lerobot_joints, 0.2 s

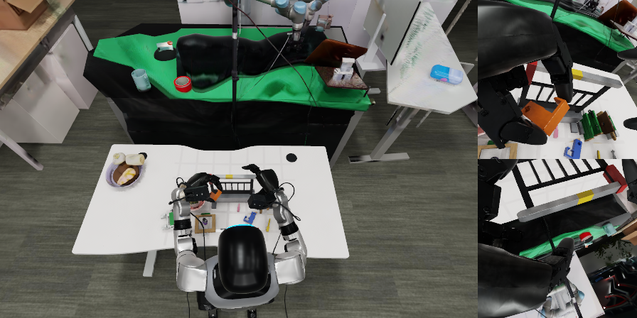R joints -23 -23 9 -13 -31 11 13, 357 -54 243, 30 68 -67, 75 26 60, 103, tips -12 26 125, -9 147 124, -44 50 62. L joints -34 15 9 7 29 -1 -57, 324 71 224, -31 -65 -70, -76 61 -23, 44, tips -16 -57 127, -15 -110 126, -52 -47 58. Camera -146 11 1138, 57 -3 -82, -7 -100 -1
{"right_j1.pos": -22.8, "right_j2.pos": -23.4, "right_j3.pos": 9.3, "right_j4.pos": -12.7, "right_j5.pos": -31.3, "right_j6.pos": 10.8, "right_j7.pos": 13.0, "right_grip.pos": 100, "right_thumb_x.pos": -12.3, "right_thumb_y.pos": 25.9, "right_thumb_z.pos": 125.0, "right_index_x.pos": -8.9, "right_index_y.pos": 146.5, "right_index_z.pos": 123.6, "right_middle_x.pos": -43.7, "right_middle_y.pos": 50.4, "right_middle_z.pos": 62.0, "left_j1.pos": -33.9, "left_j2.pos": 15.2, "left_j3.pos": 9.2, "left_j4.pos": 6.5, "left_j5.pos": 29.2, "left_j6.pos": -1.3, "left_j7.pos": -57.2, "left_grip.pos": 44, "left_thumb_x.pos": -16.4, "left_thumb_y.pos": -57.0, "left_thumb_z.pos": 127.2, "left_index_x.pos": -15.1, "left_index_y.pos": -109.8, "left_index_z.pos": 125.6, "left_middle_x.pos": -51.6, "left_middle_y.pos": -47.3, "left_middle_z.pos": 58.4}

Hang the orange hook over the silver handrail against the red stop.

{"right_j1.pos": -30.8, "right_j2.pos": -23.6, "right_j3.pos": 12.0, "right_j4.pos": -8.5, "right_j5.pos": -36.1, "right_j6.pos": 13.9, "right_j7.pos": 13.6, "right_grip.pos": 100, "right_thumb_x.pos": -12.3, "right_thumb_y.pos": 25.9, "right_thumb_z.pos": 125.0, "right_index_x.pos": -8.9, "right_index_y.pos": 146.5, "right_index_z.pos": 123.6, "right_middle_x.pos": -43.7, "right_middle_y.pos": 50.4, "right_middle_z.pos": 62.0, "left_j1.pos": -37.4, "left_j2.pos": 14.6, "left_j3.pos": 12.5, "left_j4.pos": 8.9, "left_j5.pos": 27.7, "left_j6.pos": 7.4, "left_j7.pos": -58.7, "left_grip.pos": 0, "left_thumb_x.pos": -16.4, "left_thumb_y.pos": -57.0, "left_thumb_z.pos": 127.2, "left_index_x.pos": -15.2, "left_index_y.pos": -110.2, "left_index_z.pos": 125.6, "left_middle_x.pos": -51.6, "left_middle_y.pos": -47.3, "left_middle_z.pos": 58.4}
